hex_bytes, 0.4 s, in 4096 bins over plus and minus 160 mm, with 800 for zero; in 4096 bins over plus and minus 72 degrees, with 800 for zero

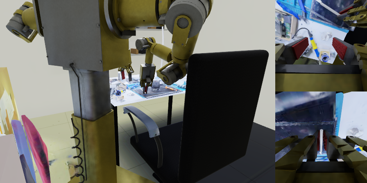R 52 359 1123, -8 96 28, -96 1 -28, 8. L -74 271 1122, 9 99 8, 69 0 -72, 63. Camera 384, 0 31 95, 100 0 0

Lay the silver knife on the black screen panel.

7FE7E58088077FF7FCC2F80189188679681AAFB3BB
